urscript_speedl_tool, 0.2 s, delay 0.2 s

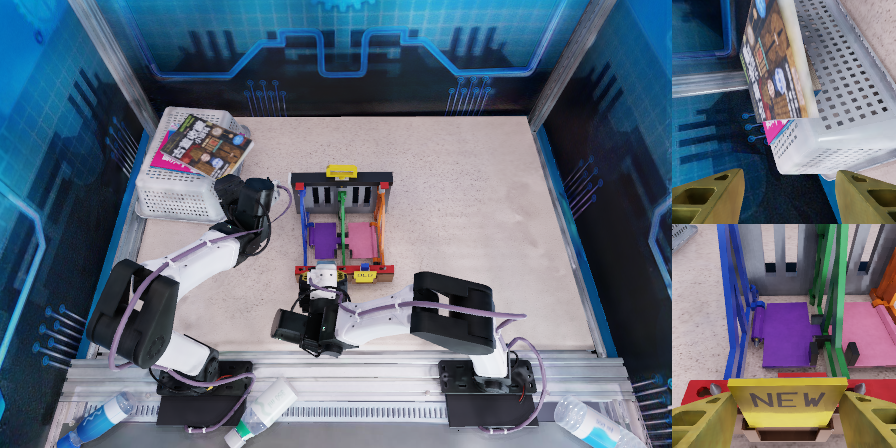R -37 881 361, -1 37 93, 100 0 1, 51. L -257 796 537, -48 38 79, 20 92 -33, 45. Camera 970, -1 87 49, 100 1 0

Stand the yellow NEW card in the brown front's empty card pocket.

speedl(in_tool([-0.009, 0.001, 0.004, 0.00, 0.00, 0.00]), a=5) # right
rq_move(145) # right
speedl(in_tool([0.000, 0.000, 0.000, 0.00, 0.00, 0.00]), a=5) # left
rq_move(132) # left
